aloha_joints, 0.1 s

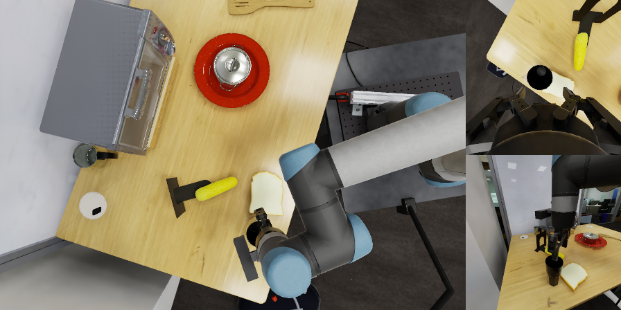R joints -167 -79 98 -109 -90 2, 506 254 180, 0 0 -100, 19 -98 0, 85. Camera 569 70 921, -1 -5 -100, -99 15 0
[-2.916, -1.385, 1.710, -1.895, -1.569, 0.037, 1.00]

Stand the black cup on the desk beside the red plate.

[-2.892, -1.330, 1.642, -1.881, -1.569, 0.051, 1.00]
